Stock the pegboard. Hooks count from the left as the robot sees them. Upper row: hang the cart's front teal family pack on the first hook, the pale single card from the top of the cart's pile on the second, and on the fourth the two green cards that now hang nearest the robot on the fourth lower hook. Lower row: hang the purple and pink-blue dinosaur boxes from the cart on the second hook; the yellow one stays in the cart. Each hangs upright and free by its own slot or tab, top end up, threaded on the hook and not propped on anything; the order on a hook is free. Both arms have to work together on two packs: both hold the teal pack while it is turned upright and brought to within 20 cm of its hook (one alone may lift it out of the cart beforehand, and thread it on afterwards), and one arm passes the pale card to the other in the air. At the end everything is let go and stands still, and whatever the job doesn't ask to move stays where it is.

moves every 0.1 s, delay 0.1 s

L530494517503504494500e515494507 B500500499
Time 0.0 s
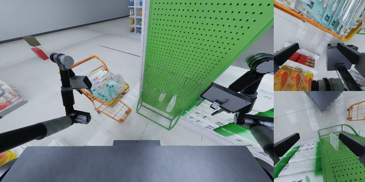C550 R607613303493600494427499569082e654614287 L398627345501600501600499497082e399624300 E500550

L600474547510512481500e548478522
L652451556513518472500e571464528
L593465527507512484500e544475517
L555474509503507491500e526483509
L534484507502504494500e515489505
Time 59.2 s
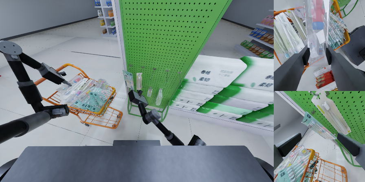C550 R496629358474513596563577507074e585654243 L374609353520596519576498435025e363615297 E500550

R496510475499499516500e497503454
R498508481499499512500e497500467
R499505488499499506500e498500480
R500503496e499500493
hold
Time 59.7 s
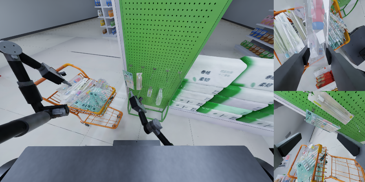C550 R495632349470509595548587507074e584655226 L374609353520596519576498435025e363614297 E500550

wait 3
L503500503e500499501
L512500511502504500500e500498502
L526501520504510500500e500497503
L538502526505513501500e500495505
L551504529506516500500e500494506
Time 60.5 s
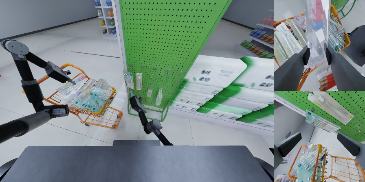C550 R495632349470509595548587507074e584655226 L384609361522595523568502426024e363613298 E500550

L562508529506519499500e501493507
L571512526506521498500e501493508
L579516520506522498500e501492508
L583521512505521497500e502492508
L584526503503521496500e503492508
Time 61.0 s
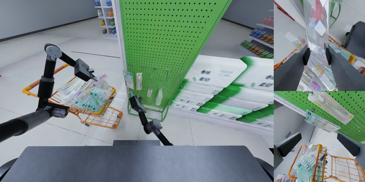C550 R495632349470509595548587507074e584655226 L425616374537590523534510407025e364609302 E500550

L581530495502520495500e504492508
L575532488502518495500e503493507
L567533483501516495500e504494507
L558532480499514496500e504494507
L548530479499511496500e504494506
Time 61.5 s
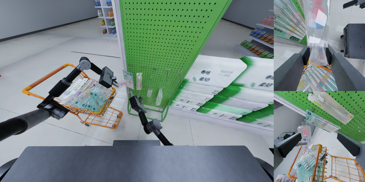C550 R495632349470509595548587507074e584655226 L465633368552585510503510401025e366606306 E500550

L537525481499508497500e503497504
L524519485499506498500e503498503
L513511492500504499500e501498502
L504504497e501499501
hold
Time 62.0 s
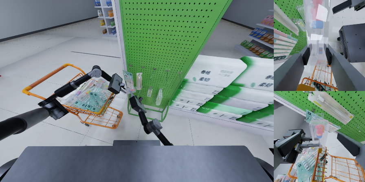C550 R495632349470509595548587507074e583655226 L477641362556583504494510401025e367604308 E500550

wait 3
R498500505
R497501511
R496501513501501500500
R497500509 Le506510497
R497501508 Le507512496
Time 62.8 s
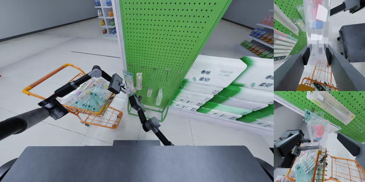C550 R493633353471508595548587507074e582655229 L477641362555583504494510401025e367605308 E500550

R497501512e501500516
R496501514e501500518
R498500509
R497501508501500500500
R497501512
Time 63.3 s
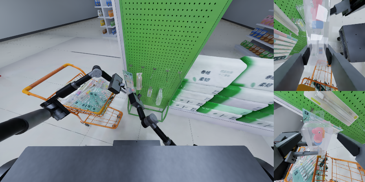C550 R492634359471508595548587507074e581655235 L478641362556583504494509401025e369607307 E500550

R498501508 Le505507497
R499500503 Le505507497
R499500502e504500510
R499500501500501500494e504500509
R500499500501500500494
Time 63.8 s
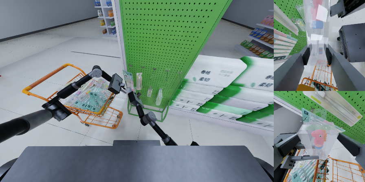C550 R492634362472507596548588507071e581655238 L477641362556583504494509401025e370608306 E500550

R500500500500500500487
R500500501500500500487
R499499500500500500487
R500500500500500500487
R500500500500500500487
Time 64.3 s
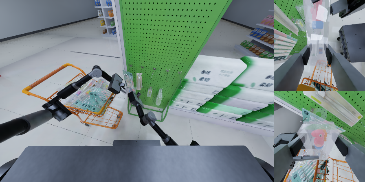C550 R491633362472507596548588507049e581655239 L478641362556583504494509401025e370608306 E500550

R501501500500500499487
R499500500500500500487
R500500500500500500494
R500500500500500500494
R501500500500500500487 L500501500500500500523
